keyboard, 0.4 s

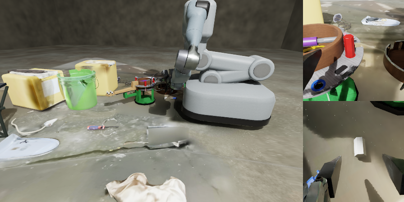R 163 551 1464, -46 72 -52, -75 0 66, 56. L 65 370 1354, -43 17 89, 90 0 44, 100. Camera 603, 0 40 92, 100 0 0

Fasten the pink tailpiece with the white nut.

R> a1 s1 x1
